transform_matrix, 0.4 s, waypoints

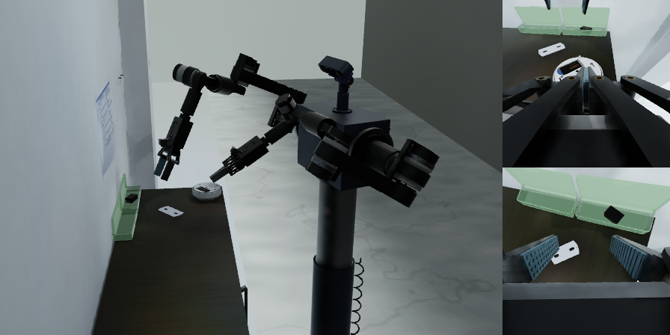R 673 -109 98, 48 14 -87, 1 -99 -16, 76. L 478 -120 61, 82 -15 -55, -18 -98 0, 0. Base. Head 0 40. Camera 1128 1672 793, -38 -86 -34, -92 40 0
right matrix: 0.879 0.010 0.477 0.673 -0.065 -0.988 0.141 -0.109 0.472 -0.155 -0.868 0.098; gripper: 0.076
left matrix: 0.540 -0.184 0.821 0.478 -0.104 -0.983 -0.152 -0.120 0.835 -0.003 -0.550 0.061; gripper: 0.000
base: 0.000 0.000 0.000
head: 0.000 0.696

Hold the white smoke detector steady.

right matrix: 0.812 0.293 0.505 0.588 0.181 -0.949 0.259 -0.114 0.555 -0.119 -0.824 0.072; gripper: 0.078
left matrix: 0.540 -0.184 0.821 0.478 -0.104 -0.983 -0.152 -0.120 0.835 -0.004 -0.550 0.061
base: 0.000 0.000 0.001
